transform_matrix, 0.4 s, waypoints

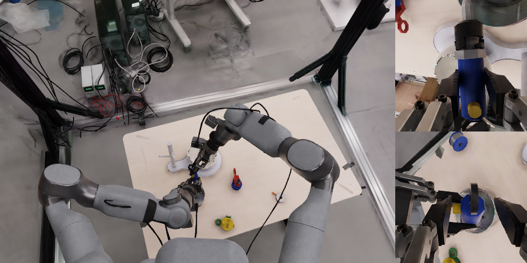R 455 35 172, -42 48 -77, 84 -11 -53, 50. L 432 22 137, 67 -18 -72, -8 95 -31, 26. Camera 35 15 1315, 46 1 -89, 6 -100 2
right matrix: 0.337 0.842 -0.421 0.455 0.872 -0.110 0.478 0.035 0.357 -0.527 -0.771 0.172; gripper: 0.050
left matrix: -0.739 -0.079 0.669 0.432 -0.267 0.946 -0.183 0.022 -0.619 -0.314 -0.720 0.137; gripper: 0.026

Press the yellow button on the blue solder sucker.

right matrix: 0.331 0.848 -0.414 0.445 0.874 -0.110 0.473 0.030 0.356 -0.518 -0.778 0.162; gripper: 0.009
left matrix: -0.740 -0.080 0.668 0.432 -0.268 0.946 -0.183 0.022 -0.617 -0.314 -0.722 0.137; gripper: 0.000
